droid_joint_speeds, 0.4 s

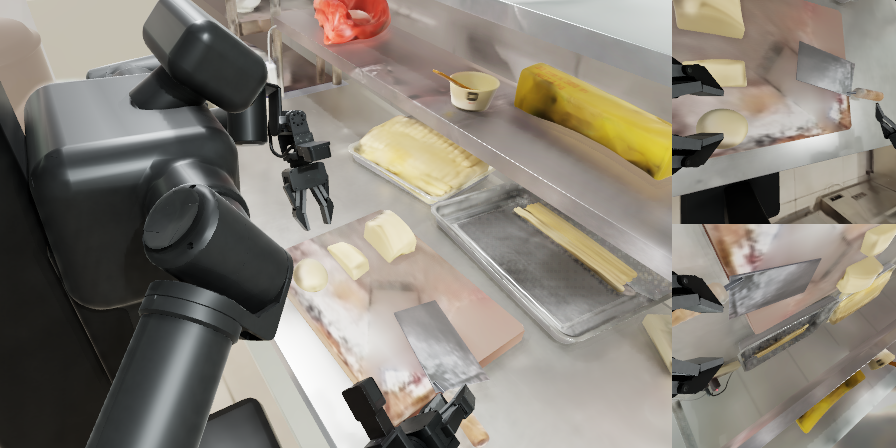R joints 53 -42 -13 -112 22 -24 -10, 298 -310 116, 90 39 -20, 38 -46 80, 47. L joints -8 54 -25 -149 -10 61 -76, 277 131 174, -1 -51 -86, -100 2 0, 41. Camera -68 -596 818, 37 68 -63, 88 -47 0

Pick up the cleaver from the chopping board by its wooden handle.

[-0.17, -0.15, 0.02, 0.49, 0.58, -0.42, -0.47, 0.56, 0.28, 0.05, 0.17, -0.19, 0.02, -0.02, 0.07, 0.63]
